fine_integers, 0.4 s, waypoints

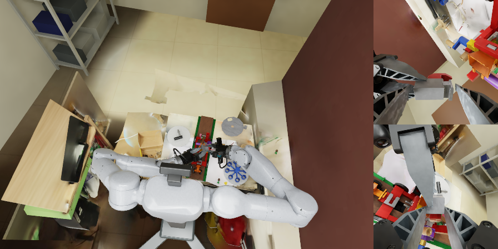R 325 -140 215, 35 70 -62, 76 18 62, 22. L 324 -113 204, 61 -79 -12, 48 48 -73, 62. Camera -155 -47 1355, 48 3 -88, 10 -99 2
32514,-13962,21469,-14560,-23480,-13224,2178,32446,-11254,20435,801,18716,-12663,6233

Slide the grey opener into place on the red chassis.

32491,-13962,21445,-14554,-23484,-13234,0,30071,-8071,20958,775,18693,-12641,6272
